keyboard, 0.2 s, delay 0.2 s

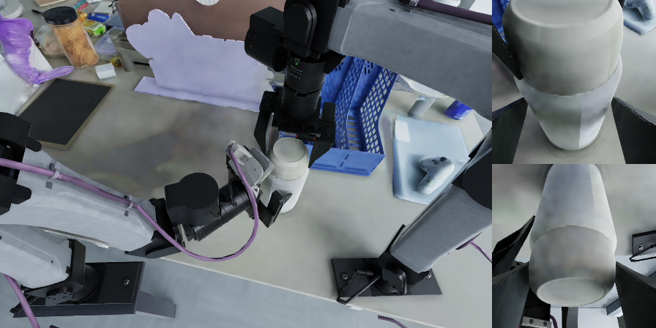R 89 375 278, 4 100 3, 97 -3 -23, 82. L 66 436 257, 78 7 62, 62 1 -79, 86. Camera 555, 2 83 56, 100 -2 0

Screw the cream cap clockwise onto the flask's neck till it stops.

R> d1 f1 e5 x40 L> x16
